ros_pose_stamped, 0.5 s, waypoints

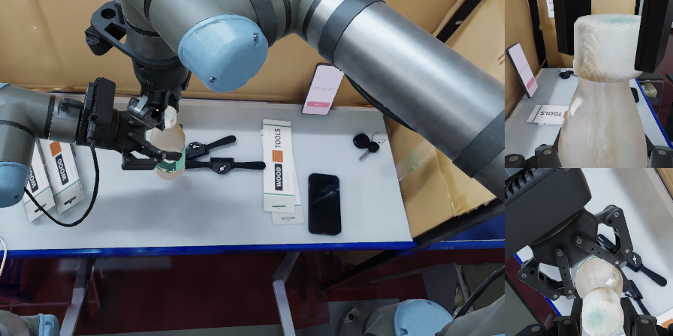R 365 33 271, 1 0 -100, 85 -53 0, 36. L 366 16 178, 0 -94 -34, -100 0 0, 58. Camera 0 -5 825, 43 -17 -89, -6 -99 16
right_pose: {position: {x: 0.3648, y: 0.0333, z: 0.2714}, orientation: {x: 0.876, y: 0.483, z: 0.002, w: 0.001}}
right_gripper: {position: 0.0363}
left_pose: {position: {x: 0.3655, y: 0.0162, z: 0.1781}, orientation: {x: 0.578, y: -0.577, z: 0.406, w: 0.409}}
left_gripper: {position: 0.0577}

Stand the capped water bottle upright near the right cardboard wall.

right_pose: {position: {x: 0.3650, y: 0.0325, z: 0.2771}, orientation: {x: 0.876, y: 0.483, z: 0.003, w: 0.001}}
right_gripper: {position: 0.0632}
left_pose: {position: {x: 0.3648, y: 0.0155, z: 0.1771}, orientation: {x: 0.579, y: -0.578, z: 0.405, w: 0.408}}
left_gripper: {position: 0.0178}
